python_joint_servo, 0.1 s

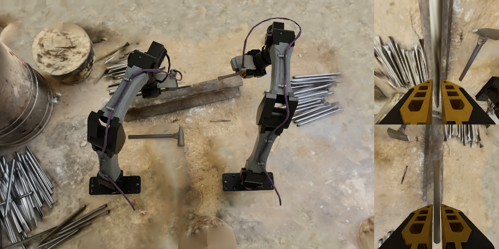R joints -10 126 119 -91 -31 -117, 403 -242 156, -3 53 -85, 97 23 10, 10. L joints -25 113 104 -81 0 55, 336 101 149, -1 1 -100, -99 -17 1, 10. Camera -82 -25 1248, 25 0 -97, -3 -100 0
right.servo_j([-0.167, 2.191, 2.071, -1.591, -0.538, -2.034])
right.gripper.move(0.010)
left.servo_j([-0.443, 1.972, 1.810, -1.421, 0.000, 0.956])
left.gripper.move(0.010)

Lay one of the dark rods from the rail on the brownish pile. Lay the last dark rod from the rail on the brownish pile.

right.servo_j([-0.168, 2.201, 2.073, -1.593, -0.541, -2.034])
right.gripper.move(0.000)
left.servo_j([-0.431, 1.973, 1.819, -1.420, 0.002, 0.977])
left.gripper.move(0.000)
